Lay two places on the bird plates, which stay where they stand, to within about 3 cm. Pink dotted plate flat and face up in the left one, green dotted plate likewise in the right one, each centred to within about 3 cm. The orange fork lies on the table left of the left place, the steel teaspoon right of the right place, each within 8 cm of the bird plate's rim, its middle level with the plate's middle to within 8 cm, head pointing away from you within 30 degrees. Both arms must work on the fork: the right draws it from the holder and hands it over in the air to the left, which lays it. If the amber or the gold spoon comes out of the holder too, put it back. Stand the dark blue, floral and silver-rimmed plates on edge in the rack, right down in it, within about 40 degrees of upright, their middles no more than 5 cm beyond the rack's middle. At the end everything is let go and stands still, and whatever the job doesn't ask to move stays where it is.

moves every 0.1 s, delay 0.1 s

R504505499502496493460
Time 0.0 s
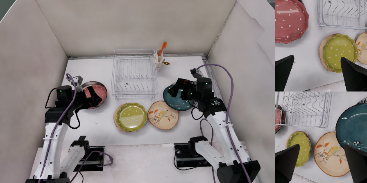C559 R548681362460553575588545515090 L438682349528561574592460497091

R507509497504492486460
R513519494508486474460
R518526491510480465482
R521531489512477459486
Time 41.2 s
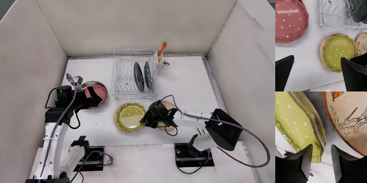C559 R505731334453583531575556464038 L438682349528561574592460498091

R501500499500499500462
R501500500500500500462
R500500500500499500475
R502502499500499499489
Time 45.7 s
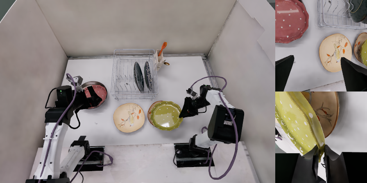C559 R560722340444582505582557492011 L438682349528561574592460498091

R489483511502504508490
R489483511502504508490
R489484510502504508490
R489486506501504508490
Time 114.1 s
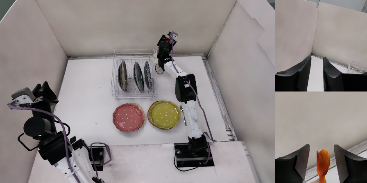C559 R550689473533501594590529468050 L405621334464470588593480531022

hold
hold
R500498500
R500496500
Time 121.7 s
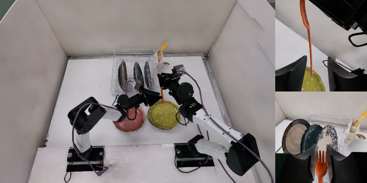C559 R526664379458496590590513543020 L528683358589475539520443420040

L514512508
L509519505497500503500
L505520502497500504500
L503516502497500503500
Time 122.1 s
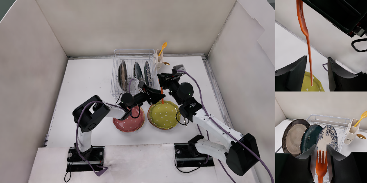C559 R526664379458496590590513543020 L532683360589474538518444419040

L502514502498499503500
L502514503498499503500
L502514503498499503500
L501514503498499503500
L501513503498499503500
L501510503
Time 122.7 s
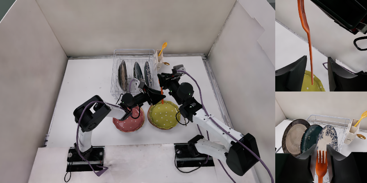C559 R526664379458496590590513543020 L532685359589475538518443420040

L500506502
L500504502
L500502501
L500502501
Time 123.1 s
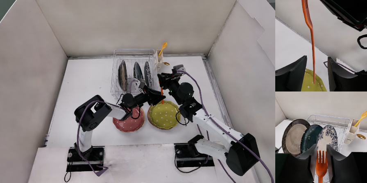C559 R526664379458496590590513543020 L532686360589476538519443420040

L500502501
hold
hold
hold
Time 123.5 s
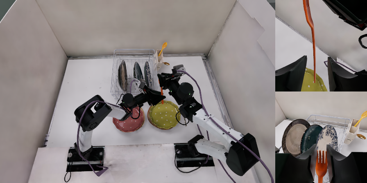C559 R526664379458496590590513543020 L533687360589477538520443420040

hold
hold
L500499500500500500460
L500499500500500500460
L500499500500500500474
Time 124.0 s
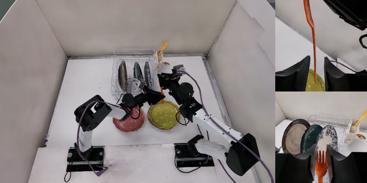C559 R526664379457496590589513543020 L532687360589477539520443420015

L500498499
L500498499
L500498499
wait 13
R499500500500500500517
R499500500500500500517
R500500500500500500516
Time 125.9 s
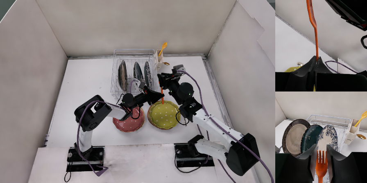C559 R526664379457496590589513543027 L532687360589478539521443421003

hold
L499498501
L499498501
L499498501
L499504500499500500499
L500509500498500501499
L499527497494500506499
L499546495490500510499
L478558483482498518499
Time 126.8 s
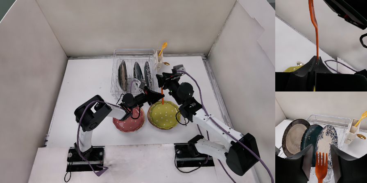C559 R526664379457496590589513543035 L533687360590478538520443420002

L457569472475496526499
L435567462470494532499
L425547459472493530499
L419539461473493530499
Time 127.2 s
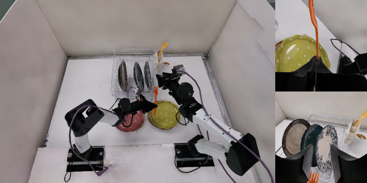C559 R526664379457496590589513543035 L522701349591505540534435432002

L414549461470494533499
L411556467468493535499
L411557466466495536499
L410557465466496536499
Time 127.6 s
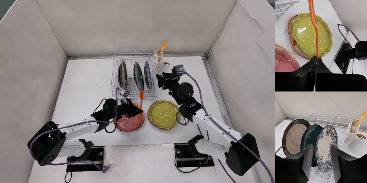C559 R526664379457496590589513543035 L499700341585529544551433446002

L409556464465497535499
L411548469466497534499
L413538472468498531499
L419537475470498528499
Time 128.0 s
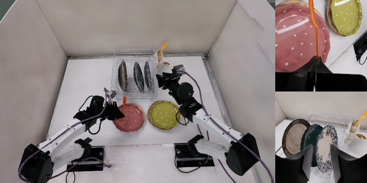C559 R526664379457496590589513543035 L473709338567561542574440468002

L424539477472497525499
L446545483479498518499
L465547491486499511499
L483545494492500505499
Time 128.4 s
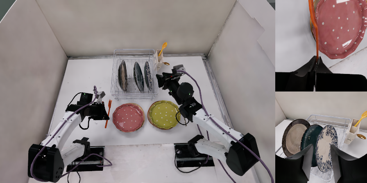C559 R526664379457496590589513543035 L453718338549581532587453486002

L492547492493500503499
L494541492494499502499
L496533493495499501499
L496525493495498501499
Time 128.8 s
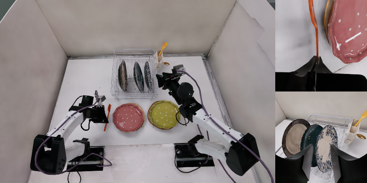C559 R526664379457496590589513543035 L451728336547584528588455487002

L496522490494498501499
L495518489493498501499
L495515489493498501499
L495514489493498501499
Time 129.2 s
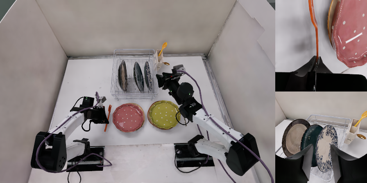C559 R526664379457496590589513543035 L451731336547584528588455486002

L495513489493498501499
L495513489493498501499
L496513489493498501499
L496512489494499501499
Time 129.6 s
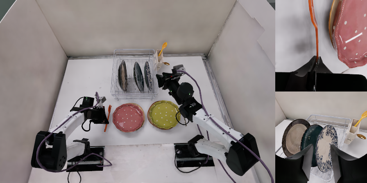C559 R526664379457496590589513543035 L450732336547584527588455488002

L498507492496500501499
L499503497
hold
hold
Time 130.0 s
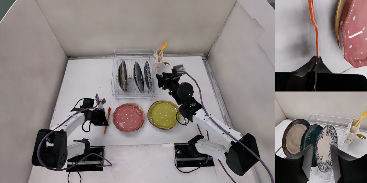C559 R526664379457496590589513543035 L450734334546585524589455490003

hold
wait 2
L500499500500500500516
L500499500500500500517
L500499500500500500515
